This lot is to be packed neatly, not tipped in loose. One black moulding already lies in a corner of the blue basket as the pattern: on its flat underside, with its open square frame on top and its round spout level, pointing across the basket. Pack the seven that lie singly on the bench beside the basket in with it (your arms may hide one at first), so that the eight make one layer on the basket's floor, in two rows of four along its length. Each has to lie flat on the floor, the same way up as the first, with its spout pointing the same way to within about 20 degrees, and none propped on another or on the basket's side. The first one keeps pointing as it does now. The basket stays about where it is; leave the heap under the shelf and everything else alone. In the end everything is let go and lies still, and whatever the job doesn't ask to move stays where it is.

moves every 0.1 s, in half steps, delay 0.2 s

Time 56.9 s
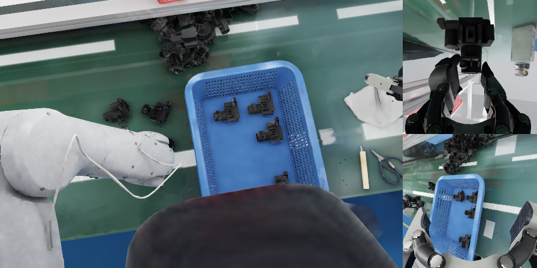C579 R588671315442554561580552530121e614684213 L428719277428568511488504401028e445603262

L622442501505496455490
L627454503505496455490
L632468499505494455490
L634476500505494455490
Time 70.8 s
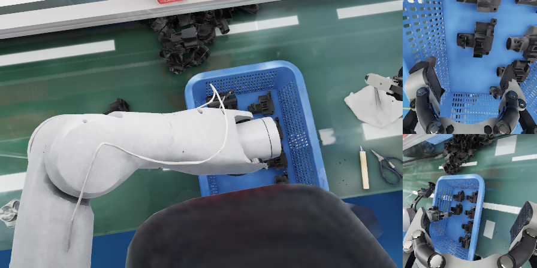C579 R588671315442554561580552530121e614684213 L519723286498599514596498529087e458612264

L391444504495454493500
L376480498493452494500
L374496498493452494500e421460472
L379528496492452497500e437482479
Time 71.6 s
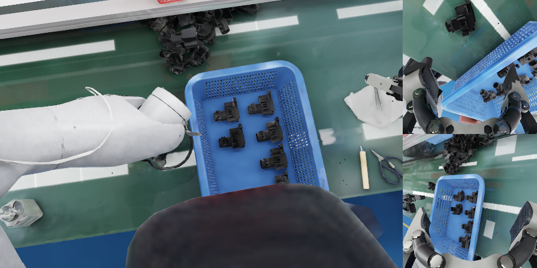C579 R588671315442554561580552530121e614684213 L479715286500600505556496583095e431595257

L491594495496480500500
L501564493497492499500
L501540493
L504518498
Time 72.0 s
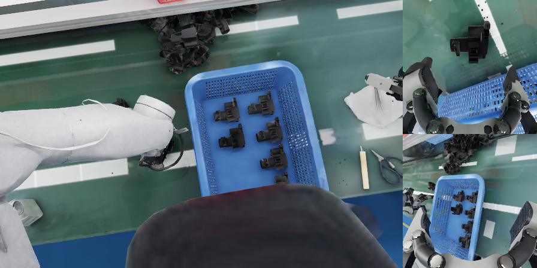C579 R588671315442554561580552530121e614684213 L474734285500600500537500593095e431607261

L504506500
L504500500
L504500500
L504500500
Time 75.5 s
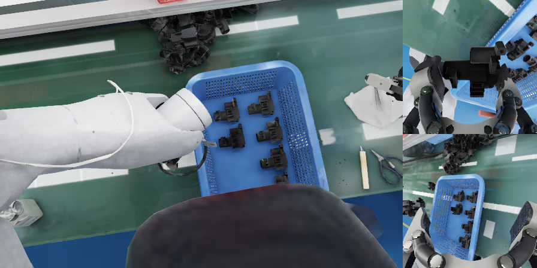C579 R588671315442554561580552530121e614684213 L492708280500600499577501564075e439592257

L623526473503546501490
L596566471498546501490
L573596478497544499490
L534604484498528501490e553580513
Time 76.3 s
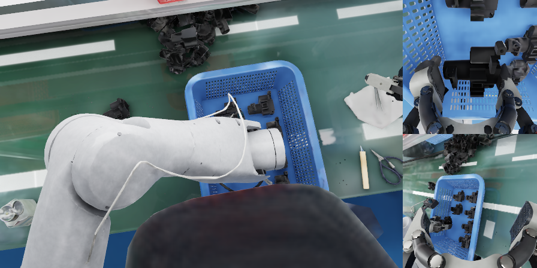C579 R588671315442554561580552530121e614684213 L524730272499600499599501517075e469610262

L502506499
hold
hold
hold
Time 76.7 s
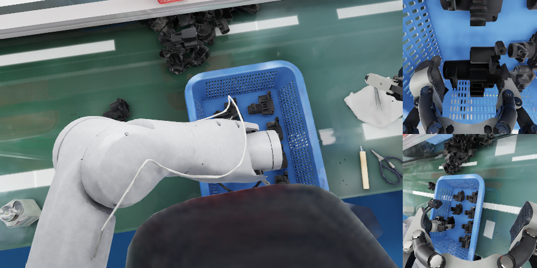C579 R588671315442554561580552530121e614684213 L524734272499600498599501517075e470614262

L500514500
L500528500
L499540498501502502490
L499544498
L499540498e489548505
L499534498e483546505
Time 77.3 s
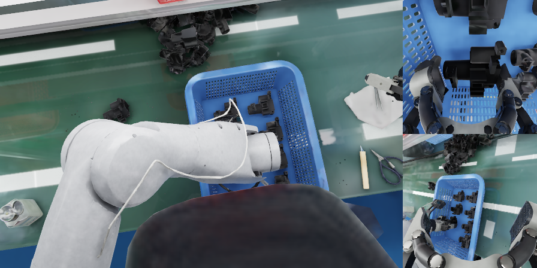C579 R588671315442554561580552530121e614684213 L524740272499600499599501516075e471618262

L503522497
L502514499
L500506504502498499514
L499502503502500499513
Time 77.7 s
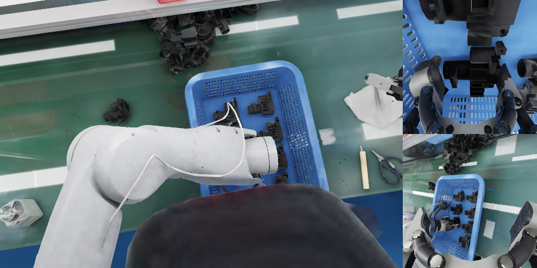C579 R588671315442554561580552530121e614684213 L524746271499600499599501516075e470625263

L497502499500500500511
Le490508502
Le490508502
hold
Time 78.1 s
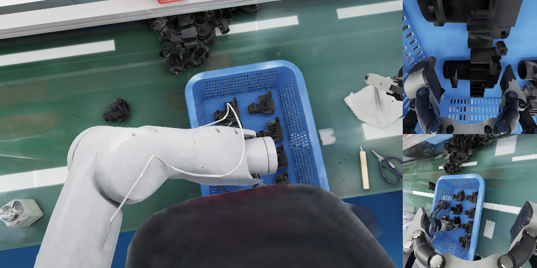C579 R588671315442554561580552530121e614684213 L524746271499600499599501515086e470626263

hold
hold
L501488502
L501476502
L501448502
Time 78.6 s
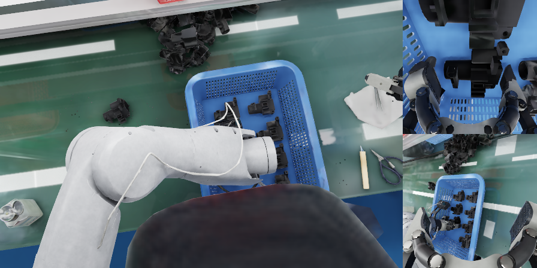C579 R588671315442554561580552530121e614684213 L524746271499600499599501516086e469626263

L499426503503498501500
L496396506512496502500
L492376506516494502500
L467378514519494503500
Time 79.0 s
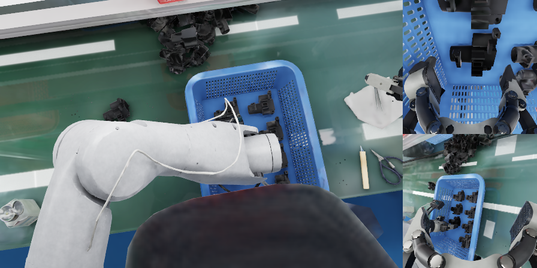C579 R588671315442554561580552530121e614684213 L523735272498600501598502518086e466617263

L441388525523492503500e466376471
L408422534526490504506e459388465
L381448543526492506506
L365476541524490505505
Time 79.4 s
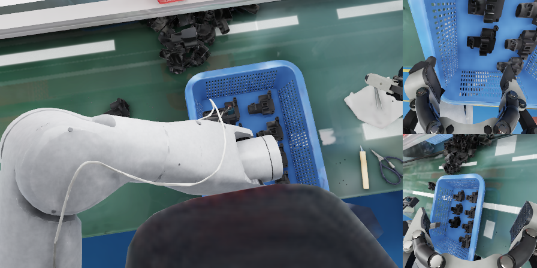C579 R588671315442554561580552530121e614684213 L515712275496599514597500524087e458597260

L367488540524488505500e438456476
L366502536522488506500e444470480
L367508540524490505500
L369522535523490503500
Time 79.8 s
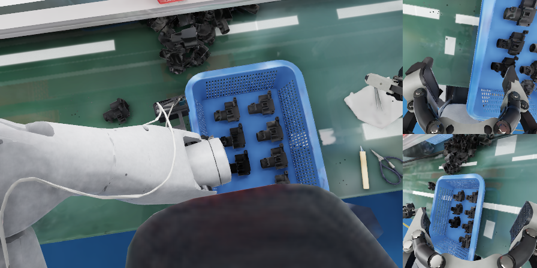C579 R588671315442554561580552530121e614684213 L490707283492594532595498531093e446586255

L370532532522490502500
L376552530520490502500
L380566528520488502500
L396582530519490503500
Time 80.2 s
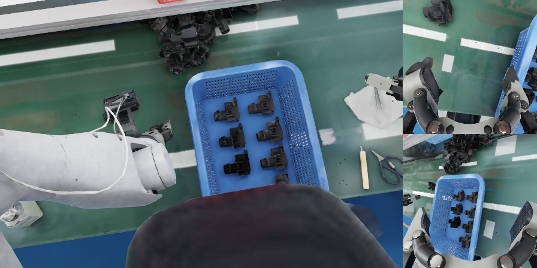C579 R588671315442554561580552530121e614684213 L465712293489587548593492536093e435588254

L408592534518490501500
L435588536512494502500
L455580532505496502500
L478554526
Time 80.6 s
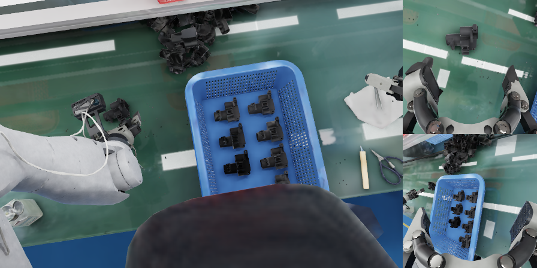C579 R588671315442554561580552530121e614684213 L446727301485579560590486541093e429602259

L489538515
L499518507
L501506502
hold
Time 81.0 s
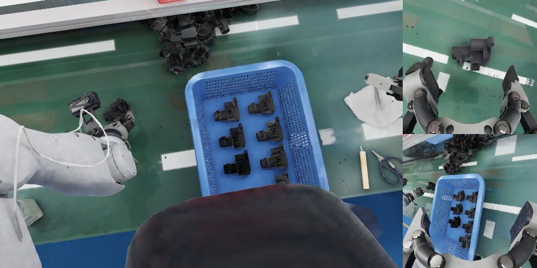C579 R588671315442554561580552530121e614684213 L441736306484577561590486542093e428611261

hold
L499512507
L496522517497504499500
L494532522
L492536527
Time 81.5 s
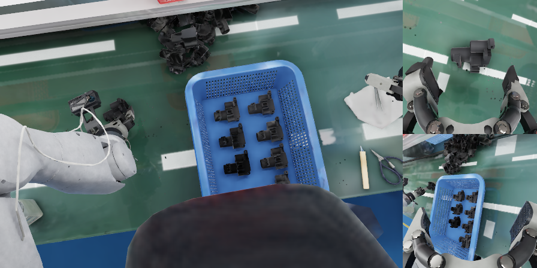C579 R588671315442554561580552530121e614684213 L441738307484578561590486541093e429613261

L494534522
L497530519
L498522512
L500514506
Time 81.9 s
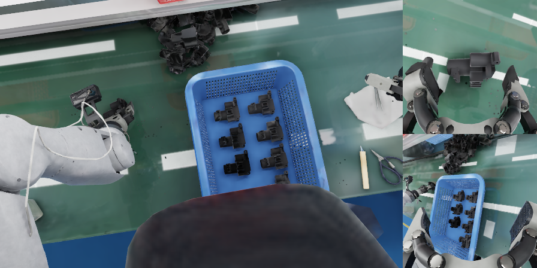C579 R588671315442554561580552530121e614684213 L439744312485578561590486541093e430618262

L501508502499500498460
L500504500499500498460
L499502498500500500460
L499502498500500500460
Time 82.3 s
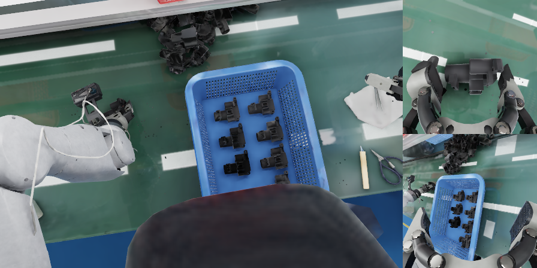C579 R588671315442554561580552530121e614684213 L439746314485578561590485541078e430621262

L499502498500500500460
L499502498500500500460
hold
hold
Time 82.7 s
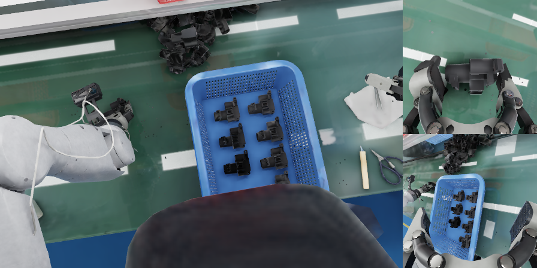C579 R588671315442554561580552530121e614684213 L439746314485578561590485541076e430620262

L501490497
L503476497
L514442492498500501490
L523416488496502502490
L549392477489504500490
L563382465482506499490
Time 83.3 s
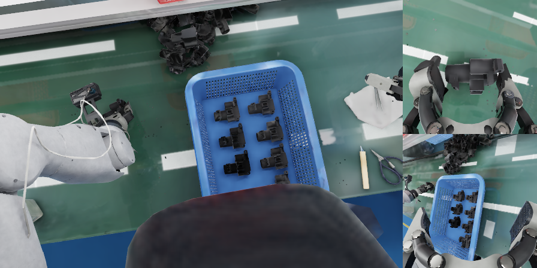C579 R588671315442554561580552530121e614684213 L441739311485579559590487541076e430613261

L584384458477510497490
L590392452473510498490
L604408444473510498490e521420463
L611420439475512497490e524440468
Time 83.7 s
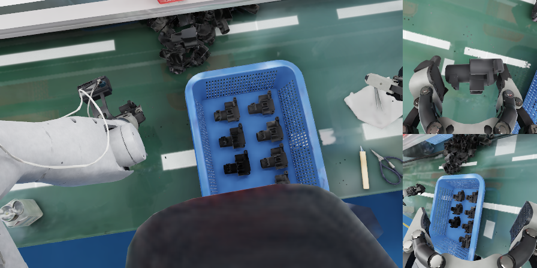C579 R588671315442554561580552530121e614684213 L454719302487588546592493539076e432592256

L619442431474512496490
L620454430474512496490
L624470424472514496490
L625480426472514496490
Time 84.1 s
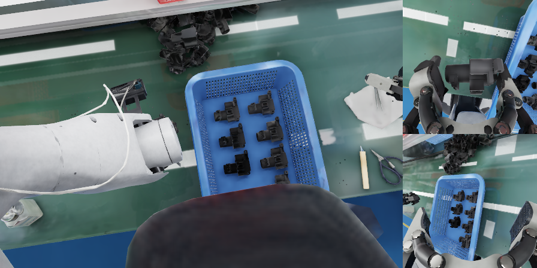C579 R588671315442554561580552530121e614684213 L475705288491596528594499534076e438581251

L624496424472512494490
L624510424472512494490e586514510
L620532424471512493490e593530515
L614546426474512494490
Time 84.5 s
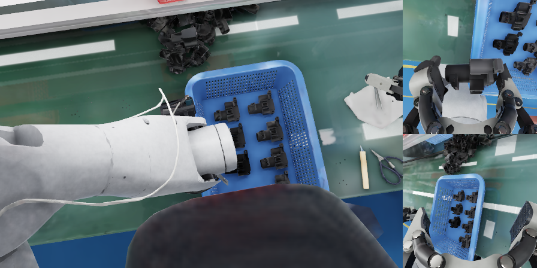C579 R588671315442554561580552530121e614684213 L500703272496600507597502526076e450582252

L594576435474512494490
L582600442474512494490
L549606462481506497490
L529600477488502498490e520606526
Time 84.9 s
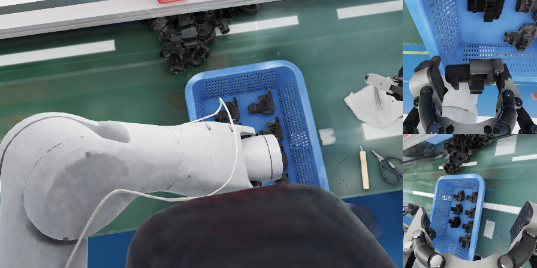C579 R588671315442554561580552530121e614684213 L521714259501599488599501517076e466593257

L509572490e498582520
L505548491
L501520497
L500506500
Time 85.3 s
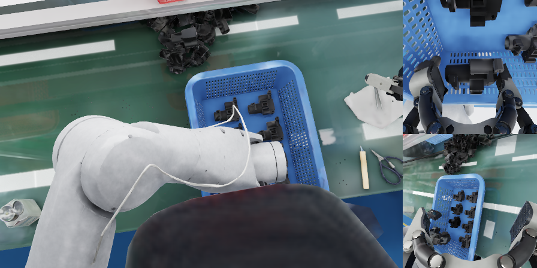C579 R588671315442554561580552530121e614684213 L527731255502598481599501515076e471611261

hold
hold
L501514502
L501528502
L499540498
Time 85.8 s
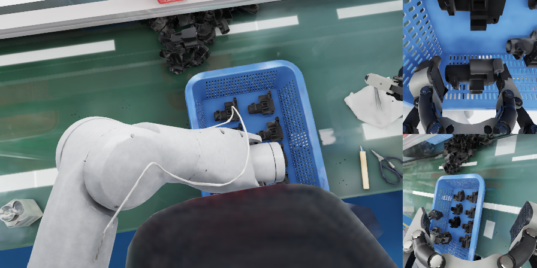C579 R588671315442554561580552530121e614684213 L527733255502598481599501515076e471613262

L499544498e490554506
L499540498e483554507
L503532497
L501522497
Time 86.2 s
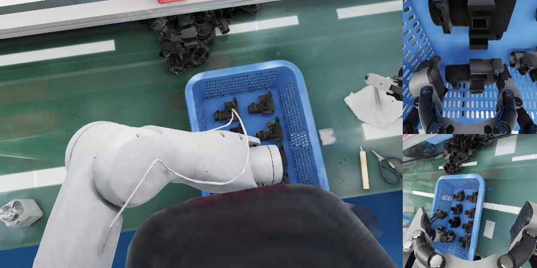C579 R588671315442554561580552530121e614684213 L526741255501598482599501514076e471620262

L497516499
L499508498500502500514e488518503
L501502497500502500513e486516504
L501500497497500499511
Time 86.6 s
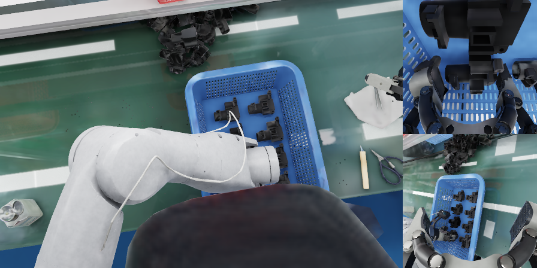C579 R588671315442554561580552530121e614684213 L527745255502598482599501515076e470625262

hold
hold
hold
hold
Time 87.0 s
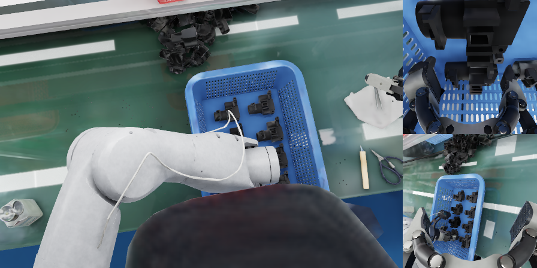C579 R588671315442554561580552530121e614684213 L527745255502598481599501514087e469627263

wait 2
L501488502
L500476504
L500446511502500499500
L498422516
L496394521506500500527
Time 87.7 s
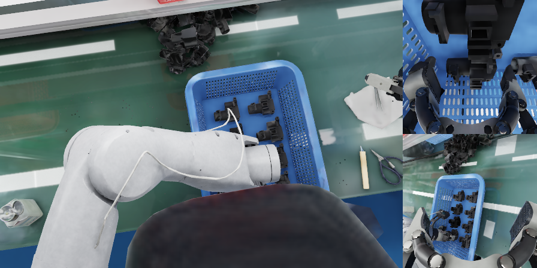C579 R588671315442554561580552530121e614684213 L526741255502598480599501514087e468624263

L493376520509500501527
L492384518509500501524
L492402516508500499510e496396474
L494434511506500500505e510416472
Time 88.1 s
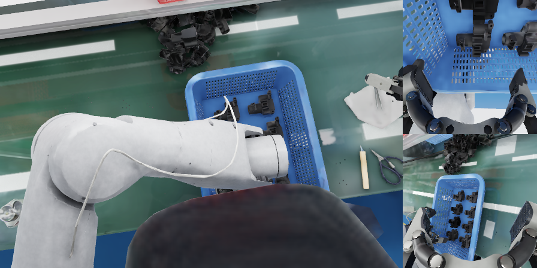C579 R588671315442554561580552530121e614684213 L525721258501599483599501515114e463609263

L492458512505502502500
L494484502
L498494501e506486493
Le508490494
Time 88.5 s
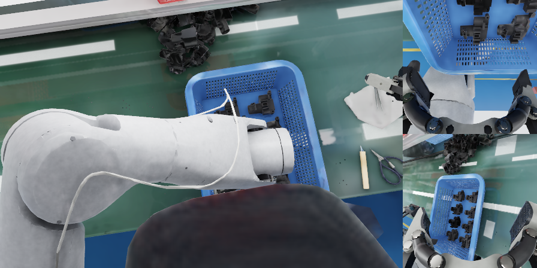C579 R588671315442554561580552530121e614684213 L524708260502599486599500515120e462595259

hold
hold
hold
hold
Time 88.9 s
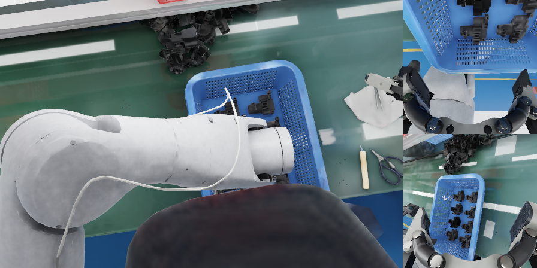C579 R588671315442554561580552530121e614684213 L524708260502599487599500514120e463594258

hold
hold
hold
hold
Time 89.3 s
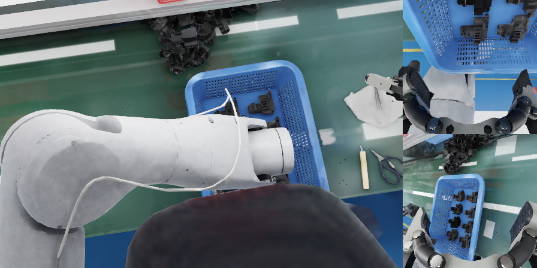C579 R588671315442554561580552530121e614684213 L524708260502599487599500514120e463594258

hold
hold
hold
hold
